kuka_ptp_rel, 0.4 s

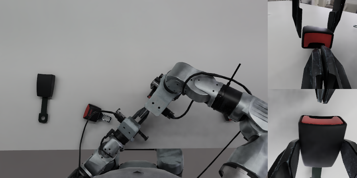R joints -65 -49 72 -5 -5 1 69, 240 -75 54, -11 19 -98, 62 78 8, 50. L joints 11 24 -45 -8 -3 -16 2, 194 -37 55, 72 -69 -8, -69 -72 4, 0. Camera 167 1 721, 13 1 -99, -1 -100 -1

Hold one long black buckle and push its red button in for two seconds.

R: PTP_REL {A1 -0.09, A2 0.10, A3 -0.08, A4 -0.02, A5 0.04, A6 0.14, A7 0.12}
R: GRIP(8.7)
L: PTP_REL {A1 3.63, A2 4.67, A3 1.56, A4 -2.67, A5 -1.54, A6 -3.06, A7 -0.89}
L: GRIP(52.8)
